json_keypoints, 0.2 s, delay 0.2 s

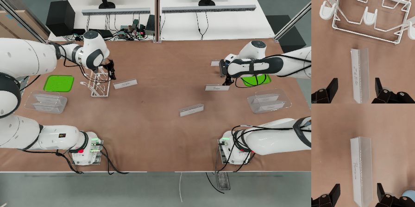R 440 -498 116, 0 1 -100, 100 -4 0, 69. L 472 340 163, 2 2 -100, 97 22 3, 70. Camera -53 22 936, 35 1 -94, -1 -100 -1
{"right": {"points": [440.7, -499.8, 235.9, 395.8, -496.8, 116.0, 485.0, -500.0, 115.8]}, "left": {"points": [469.5, 337.4, 282.5, 515.8, 350.0, 163.6, 428.2, 329.9, 161.4]}}

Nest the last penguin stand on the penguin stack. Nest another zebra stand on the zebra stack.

{"right": {"points": [444.6, -496.1, 226.1, 399.4, -495.1, 106.1, 489.3, -496.1, 106.0]}, "left": {"points": [487.7, 308.1, 248.5, 530.9, 319.4, 128.4, 444.2, 297.4, 128.5]}}
